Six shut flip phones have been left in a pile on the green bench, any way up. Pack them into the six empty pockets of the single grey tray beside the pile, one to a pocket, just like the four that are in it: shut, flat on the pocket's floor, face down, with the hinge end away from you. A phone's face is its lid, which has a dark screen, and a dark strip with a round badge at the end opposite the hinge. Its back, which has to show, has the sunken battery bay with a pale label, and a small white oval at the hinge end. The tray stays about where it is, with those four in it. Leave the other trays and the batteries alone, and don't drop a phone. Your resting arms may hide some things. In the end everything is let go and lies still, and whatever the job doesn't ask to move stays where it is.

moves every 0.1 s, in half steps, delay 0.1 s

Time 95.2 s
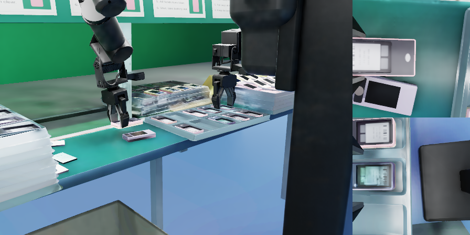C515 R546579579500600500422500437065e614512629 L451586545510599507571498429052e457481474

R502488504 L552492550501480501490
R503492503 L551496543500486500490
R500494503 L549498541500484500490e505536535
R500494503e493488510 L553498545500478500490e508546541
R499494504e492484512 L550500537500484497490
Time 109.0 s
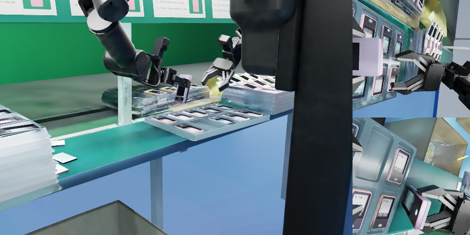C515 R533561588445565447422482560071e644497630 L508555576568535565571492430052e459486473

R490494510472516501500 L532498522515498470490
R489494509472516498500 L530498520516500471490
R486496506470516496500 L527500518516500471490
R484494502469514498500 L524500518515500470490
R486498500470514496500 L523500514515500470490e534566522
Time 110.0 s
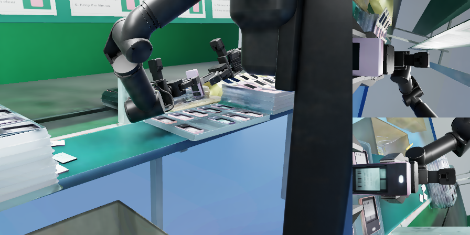C515 R525558588432535436440523576071e642505626 L517552585571476566562478425052e471513489

R491506489e494518489 L510502504508500483490
R491506492e496516490 L506502503503498494490
R491506492
R493506493
R498506496
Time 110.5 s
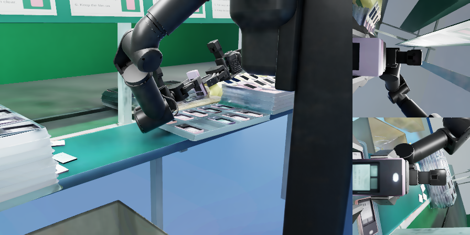C515 R523559586432534435440524576071e640508624 L519552585568466565560476424052e477519491

R497506497
R494506494
R494506494
R496504496
R497504497
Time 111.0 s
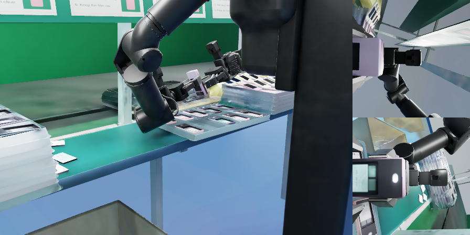C515 R521560584432534435440525576071e639510624 L519552585568466565560476424052e477519492

R499504499
hold
hold
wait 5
R501498501500500500466
R503496503500502503466
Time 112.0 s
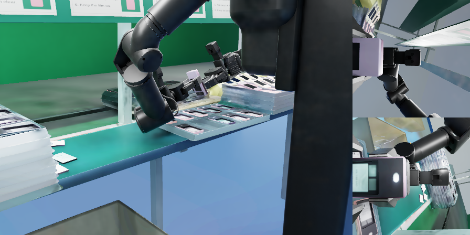C515 R521560584432535436440525576066e639510624 L519552585568466565560476424052e477519492

R503498503500502503477
R503500503500500500486
R503500503500500500486 L499502501500500500520
R503500503500500500486 L499502501500500500520
R507496507 L478508479500500500516
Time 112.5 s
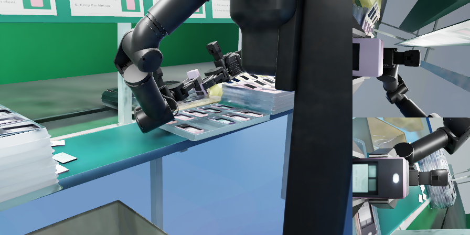C515 R521560584431534436440524577052e640510623 L519552585568466565560476424061e477519491

R512492511 L459514459500500500505
R513492512 L448520453
R514498508505502489490 L448518453
R516502504508504477490 L448518453
R513496501509502479490 L449518455
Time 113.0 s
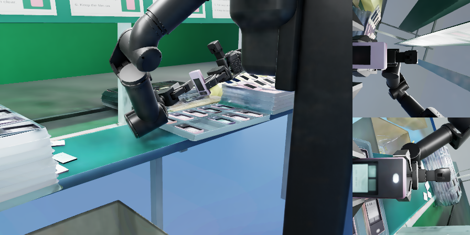C515 R525561586433540438443526578052e641507625 L508555575568465564560476423071e476518487

R508506494514504474490 L457516459
R508514486516508468490 L459516461
R504510479513506469490 L477512478e507504484
R499510475513506469490 L493506493e507504490
R497510477518508470490
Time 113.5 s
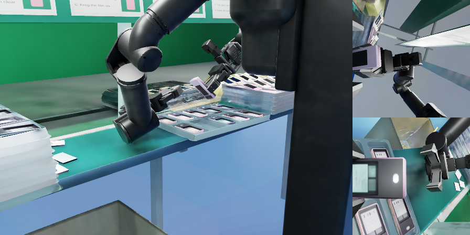C515 R528566584445565448458531585052e637506628 L500558567568466564560476424071e477518482

R497510475516508471490e437548485
R495510476516510471490e427556475
R495512473515512470490
R497514475516510471490
R494514475516512471490
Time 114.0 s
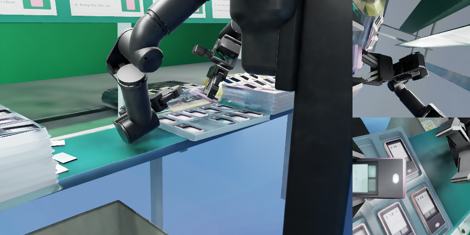C515 R530571580463587467476525594052e620516624 L500558567568466565560476424071e477518482

R496516472516514471490e422502498
R499522475519514468490e423478520
R504524482523512467490
R504522482523512470490
R502522477523512473490
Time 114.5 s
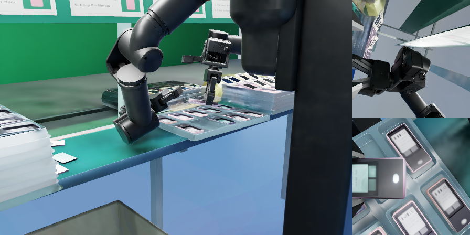C515 R530575574486598487495512599052e602518622 L500558567568466565560476424071e477518482

R504522476523512473490e422470506
R501512482511538483490e465468522
R497500506507564496490
R506500506501574499490
R510502496499574499490e529496513
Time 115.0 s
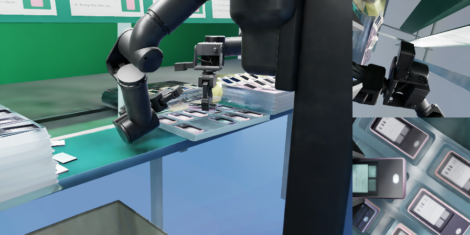C515 R529578572500600500534500594052e594515623 L500558567568466565560476424071e477518482

R508502494500574500490e517492511
R507500498500572500490
R508508488500540500490
R509520476499508499490e480492503
R506520473e469484506
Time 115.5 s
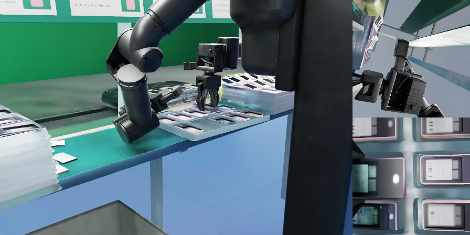C515 R530580570500600500578500563052e598516624 L500558567568466565560476424071e477518482

R500514486
R500510489
R500508489e476484508
R503508489e472478509
R500506494
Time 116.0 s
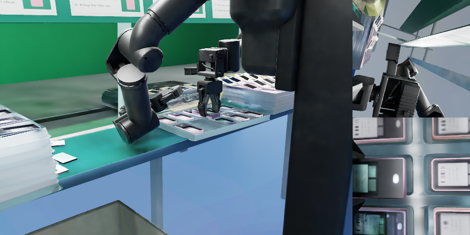C515 R531583566500600499578500563052e593513625 L500558567568466565560476424071e477518482

R500504494
R500504494e478482506
R500504492e470478508
R498502496
R500504494
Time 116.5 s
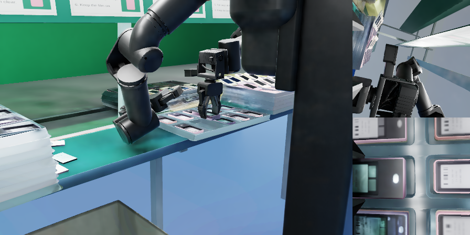C515 R531585565500600500578500563052e588509626 L500558567568466565560476424071e477518482

R501504493
R500502494e480484503
R501502496e480484503
hold
hold
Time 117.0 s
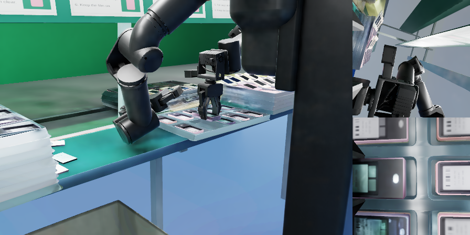C515 R531585564500600500578500563052e586507626 L500558567568466565560476424071e477518482

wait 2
R500512497501500501490
R500526497
R501528499
R503522500e484492499
R503514500e480488500
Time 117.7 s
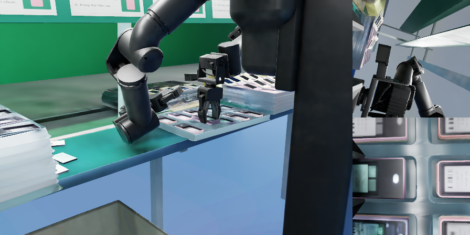C515 R531589564499600500578501563052e585508625 L500558567568466565560476424071e477518482

R500510506
R499506504503500500514
R499504501503500500514
R499456501500500500511
R500410503
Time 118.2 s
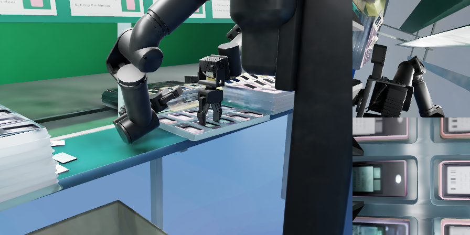C515 R532590563500600501577500563064e582506626 L500558567568466565560476424071e477518482

R492408506e484450526
R494430506e479452522
R496464507
R497490503
hold
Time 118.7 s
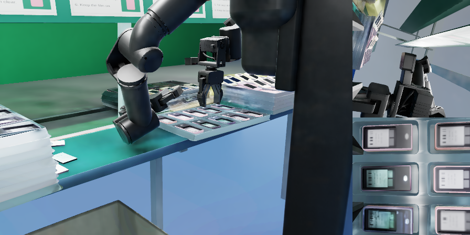C515 R531574564499600500577500563065e580498630 L500558567568466565560476424071e477518482

hold
hold
hold
hold
hold
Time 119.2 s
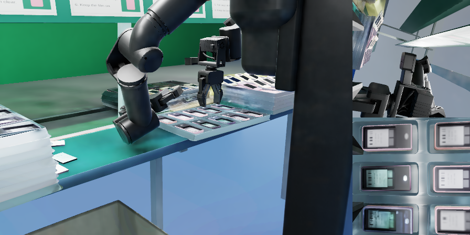C515 R531574564499600501577500563065e580498630 L500558567568466565560476424071e477518482

hold
hold
hold
hold
hold
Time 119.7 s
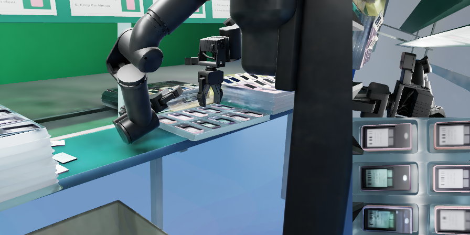C515 R531574564499600501577500563065e580498630 L500558567568466565560476424071e477518482

hold
hold
hold
hold
hold
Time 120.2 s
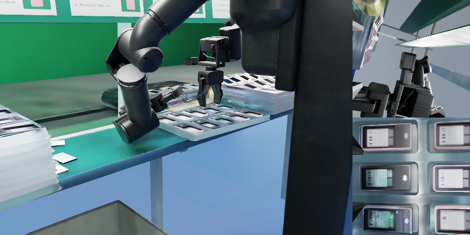C515 R531574564499600501577500563065e580498630 L500558567568466565560476424071e477518482

done
